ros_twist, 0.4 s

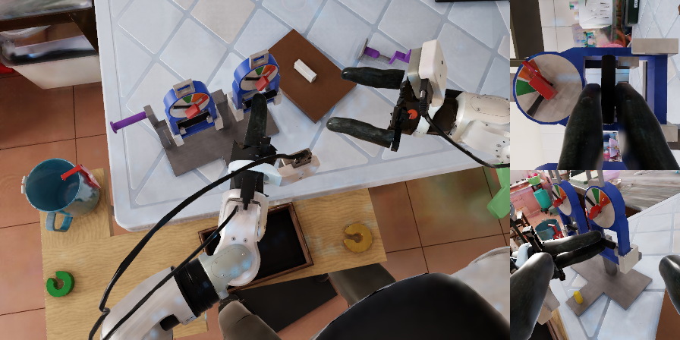R 258 -166 214, 75 65 -15, 61 -76 -24, 74. L 327 -86 166, 76 -65 -5, -3 4 -100, 9. Camera 141 43 680, 21 -13 -97, -54 -84 0

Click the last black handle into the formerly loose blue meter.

right_twist: {linear: {x: 0.000, y: 0.000, z: 0.000}, angular: {x: 0.00, y: 0.00, z: 0.00}}
right_gripper: {position: 0.075}
left_twist: {linear: {x: 0.022, y: -0.003, z: -0.004}, angular: {x: 0.00, y: 0.00, z: 0.00}}
left_gripper: {position: 0.000}
